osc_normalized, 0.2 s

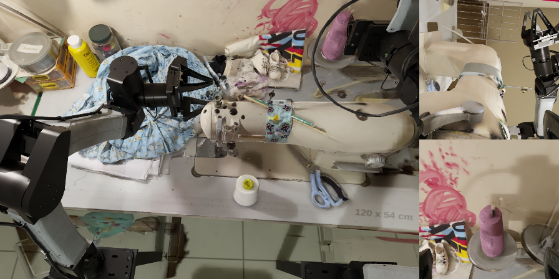R 493 -295 302, 92 2 -40, 2 -100 -1, 89. L 389 43 187, 8 -100 -3, 11 -2 99, 87. Camera 55 -3 723, 38 6 -92, 6 -100 -3

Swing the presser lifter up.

[0.000, 0.000, 0.000, 0.000, 0.000, 0.000, -0.82, 0.001, -0.007, -0.005, -0.001, -0.004, 0.003, -0.76]
